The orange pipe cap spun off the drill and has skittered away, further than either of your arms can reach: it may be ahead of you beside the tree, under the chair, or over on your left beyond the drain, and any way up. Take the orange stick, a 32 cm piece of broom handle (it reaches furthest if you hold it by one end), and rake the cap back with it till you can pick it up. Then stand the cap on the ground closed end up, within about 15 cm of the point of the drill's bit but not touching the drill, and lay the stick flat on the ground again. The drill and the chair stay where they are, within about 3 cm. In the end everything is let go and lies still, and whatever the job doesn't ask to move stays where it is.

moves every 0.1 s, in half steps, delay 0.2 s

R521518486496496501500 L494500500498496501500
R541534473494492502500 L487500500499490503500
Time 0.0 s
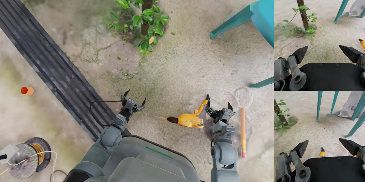C581 R585737256517557580598499480102e569678106 L476732267538553576589502455102e404659138

R559544462491492499500 L484500502499488503500
R537530474494496500500 L493502498498494501500e483494510
R536528476494496500471 L484500497496490501500e481494511
R541534471490492501471e552474496 L476500498495482504500
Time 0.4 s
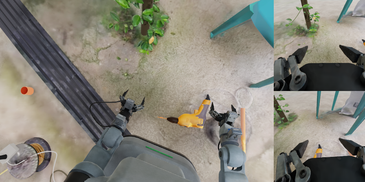C581 R592743251512560579599500485102e576674104 L473732267532554578592503460102e406659137

R559544462487492500479e561470497 L473500497495478504500
R541528477494496500494 L485498499496486501500e497500503
R541528477492496501476 L483498500497486503500e489502510
R545532471488494502477 L477500500496482506500
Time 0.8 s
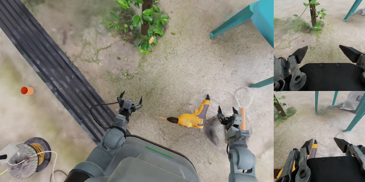C581 R600749245508565576599500489074e584670104 L468732267521557579596504471102e407660136

R564538465485496499484 L476498498494478502500
R541526477491498499500 L484496502496486501500e495506510
R541526477489498500500e539480509 L482498502497486503500e485506518
R545532471485496501500e550476516 L477498502497482503500
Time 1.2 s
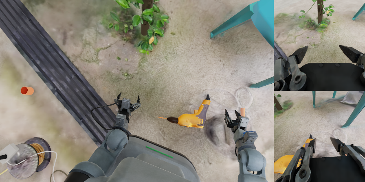C581 R608756239505571571600500493051e591667105 L463733267509560579599506484102e409661136

R560538466483494500500 L477498500496480501500
R536528476488496502500 L484498502496486501500e493510517
R541526477485498501500 L482498502497486503500e484514527
R545532471481498500500 L478496504498482505500
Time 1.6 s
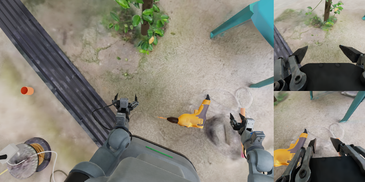C581 R617761234502577564600501496051e598663107 L457733267498563578600508496102e411663137

R561536468480498499500 L475500502495478504500
R539524478487498500500e538480523 L486498503496486501500e492514524
R543526476485500499500e541478526 L482496504498486501500e478514533
R549532472478500499500 L476496504498484505500
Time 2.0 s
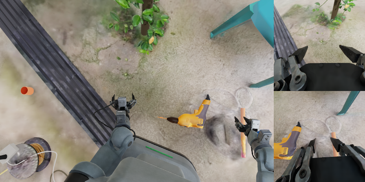C581 R625767228501584554600501497051e604661112 L452733267486565575599511509102e413666139

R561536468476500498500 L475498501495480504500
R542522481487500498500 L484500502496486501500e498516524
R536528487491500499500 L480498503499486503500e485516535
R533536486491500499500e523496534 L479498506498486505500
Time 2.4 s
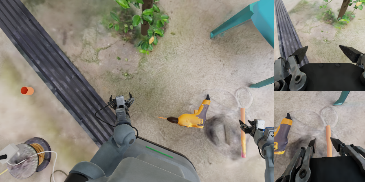C581 R634773222501590543600500497051e611658118 L447733266475567570597514521102e413670143

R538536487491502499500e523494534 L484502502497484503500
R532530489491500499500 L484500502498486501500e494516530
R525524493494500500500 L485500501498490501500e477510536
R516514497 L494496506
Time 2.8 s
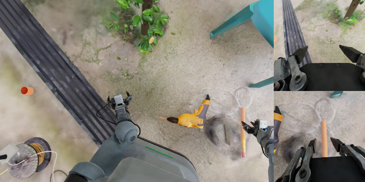C581 R641779220501593537600500497051e614658123 L443733266466567566594516531102e414673147

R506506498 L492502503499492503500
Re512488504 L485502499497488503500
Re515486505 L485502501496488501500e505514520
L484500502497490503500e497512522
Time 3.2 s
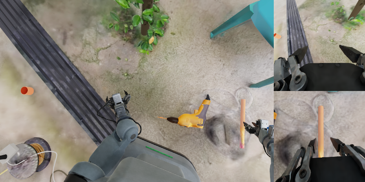C581 R643782219501594535600500496051e615659125 L441732267461568563591518536102e413675151

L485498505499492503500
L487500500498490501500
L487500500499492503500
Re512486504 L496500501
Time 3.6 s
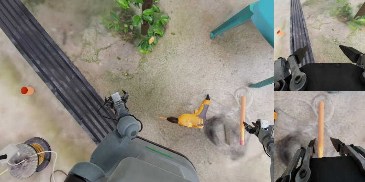C581 R643782219501594535600500497051e616657126 L438732267456568558588520543102e414678153

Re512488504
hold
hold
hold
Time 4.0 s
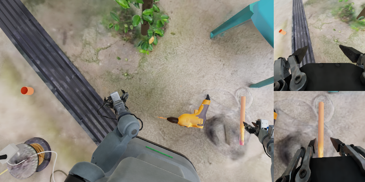C581 R643782219501594535600500497051e617657127 L437732267454568557587521545102e416679154

R498506513500502500500
R497512529497504499500
R497520550496506499495
R496522561496506501495
R498516549e500518549
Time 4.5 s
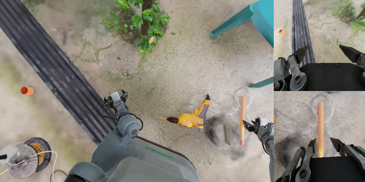C581 R643783222502594534600499495050e617659130 L437732267454568557587521545102e416679154

R502518535500504500500e504508541
R503522527
R499522526498502501500
R499516520
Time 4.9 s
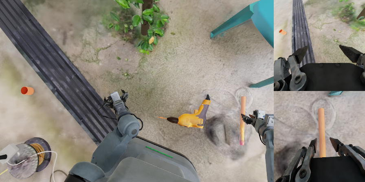C581 R643787231503594533600500492046e616663139 L437732267454568557587521545102e416679154

R502514512
R502514506
R500514506e507496519
R499514509e509494520
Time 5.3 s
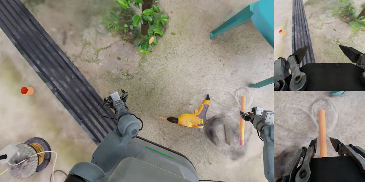C581 R643791235503595532600500491046e615666144 L437732267454568557587521545102e416679154

R502514506
R504514505
R499508504
R499502503500500500460
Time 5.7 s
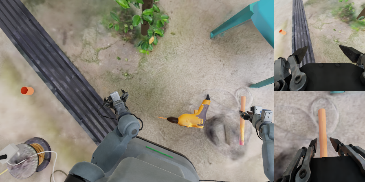C581 R643793236503595532600500491046e615666147 L437732267454568557587521545102e416679154

R501500502500500500460
R501500502500500500466
R500500500500500500479
R498500501500500500479
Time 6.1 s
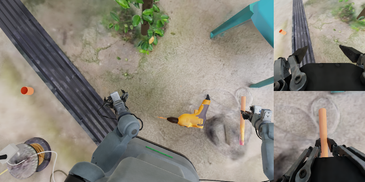C581 R643794236503595532600500491022e615666148 L437732267454568557587521545102e416678154

R498500501500500500479
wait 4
R495472510 L516506497497510497500
R492442518 L531510493494522494500
R497442522 L528508490495522493500
R488452532501504497490 L526506489495520493500e451474507
R477458542499510498490 L531510487495520493500e449474512
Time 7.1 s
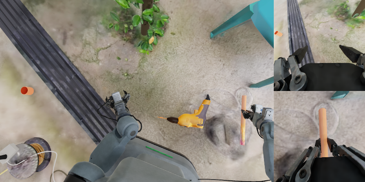C581 R642786239503595532600500491022e617664147 L441734266462571560592520535102e411676154

R467452556502510499490e532464529 L534508488495522493500
R480466539 L523508487496514495500
R484476533499506496490 L521506488496514495465
R473478544497516499490 L531508487495520493465
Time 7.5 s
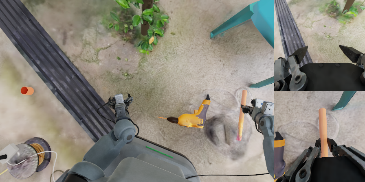C581 R637779247505595532599500484022e620661149 L446735265472574562596517523102e403672156

R458470562499514498490e515480554 L533510484495524493474e445468530
R472480542499506498490 L522508486497516497491e453476534
R469484539499508498490 L523506487497516497488
R464486542499518496490 L534510483495520493489
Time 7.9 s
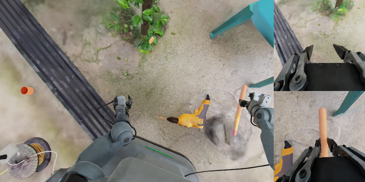C581 R631775255509595530597499474022e622657156 L451737263483576563599513510067e396667158

R443482561502518499490 L534510482495522493493
R460486542503510501490 L522508484497514497500e465478534
R466488536502512499490e498496535 L522508486497514497500e464476541
R460488538499518498490e495498544 L534510483498520494500
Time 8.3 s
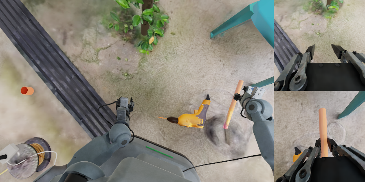C581 R623773263513595528593498464022e620660163 L456739260494578562599510497057e389663163

R442486552500516500490 L538512480497524492500
R460490538503510501490 L522510484496516495500
R464492530503512501490 L520510484497514497500
R455492529502518499490e488502538 L531512478496520495500
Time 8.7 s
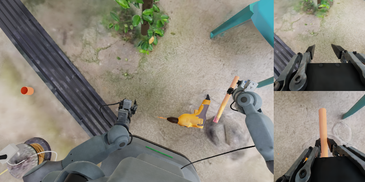C581 R614771271516595526589498454022e617662170 L462740257505579561598506484057e383658170

R427494541503516503490e481506549 L536514475498522494500e474476539
R459494527500508500490 L522510484499514496500e482484532
R459494521503510501490 L526510482499516496500
R452496519503514501490 L534512477498520494500
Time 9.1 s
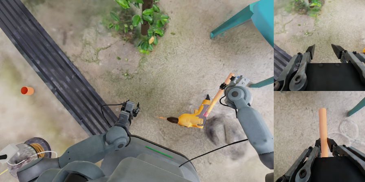C581 R604770277517595525584499445022e614664177 L468742254515580559596503472057e379655175

R427496526503514503490e471518532 L537516474498522494500
R450496520503510503490e483508523 L522510484499514496500
R454496514503508501490 L523510481499514496500
R446496511503510501490 L534512477500520494500
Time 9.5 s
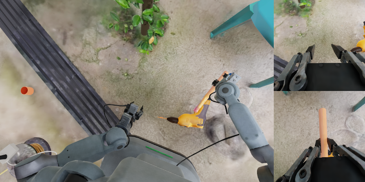C581 R593769281518595525578501438022e609667181 L474745250525579555591500459057e377653179

R420496514505510507490 L539516471500524494500
R450498507504508505490 L523512481499516498500
R455498503503506503490 L524512479499514496500
R443498501504508505490 L537512472500520494500
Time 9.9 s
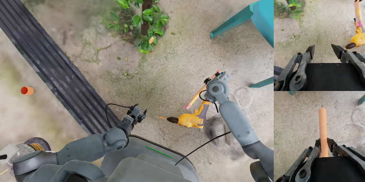C581 R582768284518595526574504433022e604670184 L480747246535578551585497448057e376652183

R418496504506506506490 L538518465500522494500
R449498501506504504490e475522494 L524512479501514496500
R451498494504504505490e476522487 L524512477501514497500
R444498490506506504490 L535514468502520495500
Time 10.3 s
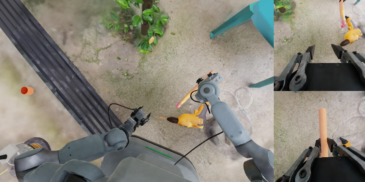C581 R570768284517595528570509429022e600673185 L487749241544577547578494437057e376652185

R421496492507504508490 L543518459502522493500
R446498492504502505490 L527514474501514496500
R453498487505502502490 L509506488
R443496482508502504490
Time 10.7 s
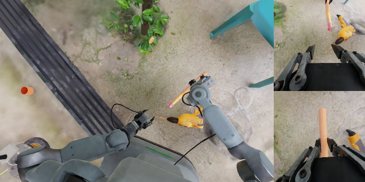C581 R558767283514594531567514427022e596678182 L493752236552574542569493428057e377654187

R426498477507500508490
R450500484504500505490
R464498487503500503490
R466496487505500502490
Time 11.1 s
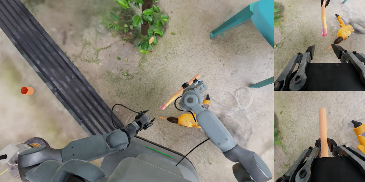C581 R548767279511593534566519427022e593680180 L494752235553574541568493427057e377654187

R465498485506500504490
R469500485
R480498490
R483498493503498501490
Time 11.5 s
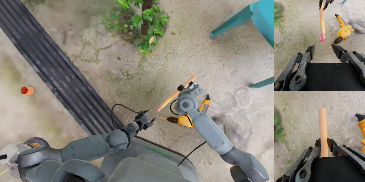C581 R541766277509592537565523428022e591682177 L494752235553574541568492427057e377654187

R483498495
R487500494
R489500493503502501490
R485498495
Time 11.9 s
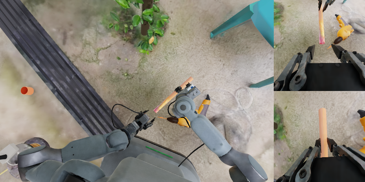C581 R537766275508592538566524428022e591683176 L494752235553574541568492427057e377654187

R490498495
R496498499
hold
hold
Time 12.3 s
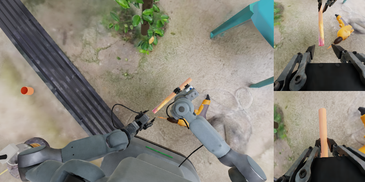C581 R535766274508592539565525428022e590683175 L494752235553574541568492427057e377654187

hold
L506510506
L513520512
L521532522501500502490
L521536524501500502490
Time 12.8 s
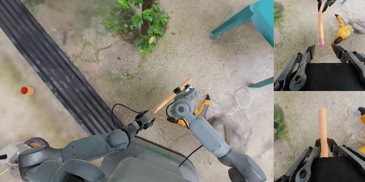C581 R535766274508592539565525428022e590683175 L495754236553574541568492427057e378656187

L521532522502500499493
L509520514
L508518512500500500493
L511516513500500500493
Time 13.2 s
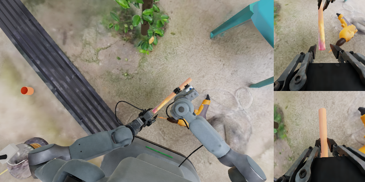C581 R535766274508592539565525428022e590683175 L499759239553574541567492427047e382662187

L511516513501500502495
L508514510
L507512508
L507514508
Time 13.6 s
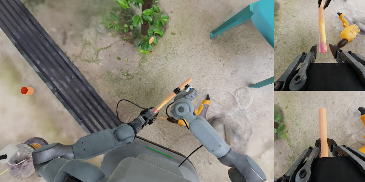C581 R535766274508592539565525428022e590683175 L501762241553574541567493427041e385665188

L507514508
L506512506
L504506505500500500460
L501502502500500500460
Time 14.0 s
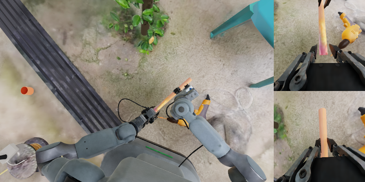C581 R535766274508592539565525428022e590683175 L502765243553574541567493427041e387667188

L501502502500500500472
L501502502500500500476
L499502503500500500476
L498500501500500500476
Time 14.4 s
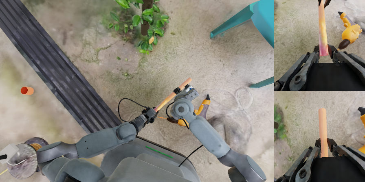C581 R536766274508592539565525428022e590683175 L503765243553574541567493426025e387667188

L498500501
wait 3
R500500500500498500540
R500500500500498500540
R502500499500500500539
R502502499500500500520
R502502499500500500507
hold
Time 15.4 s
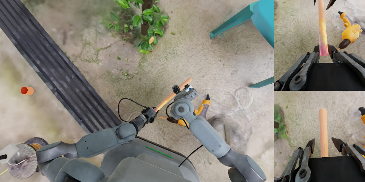C581 R535765274507592540565526428061e590683175 L502765243553574541567493426025e387667188

hold
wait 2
R499482492
R498464484
R494446479 L472500499499494503490
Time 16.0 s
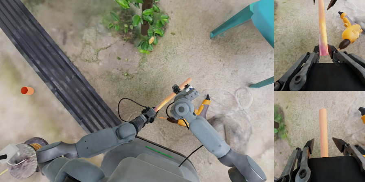C581 R536765273508592539565525428065e591683175 L502765243553574541567493426025e386667188

R494438477 L440498498499488504490
R494434477 L425498497500486506490
R495458487 L454498497499492504490
R507470489504498499500 L457498498501492502490
